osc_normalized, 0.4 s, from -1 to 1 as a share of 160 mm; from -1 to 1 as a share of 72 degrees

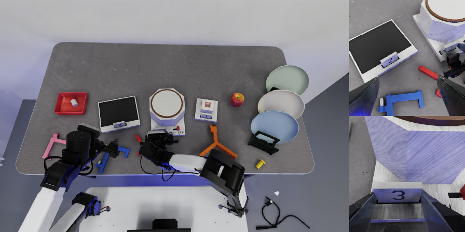R 324 29 37, 85 4 -52, 4 -100 0, 51. L 241 213 209, 66 -25 -71, -35 -94 1, 69. Camera -1 -6 942, 41 -4 -91, -2 -100 3

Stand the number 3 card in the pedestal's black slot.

[0.000, -0.001, 0.004, -0.004, 0.001, -0.001, -0.60, -0.002, 0.095, -0.039, 0.006, 0.018, 0.005, 0.12]
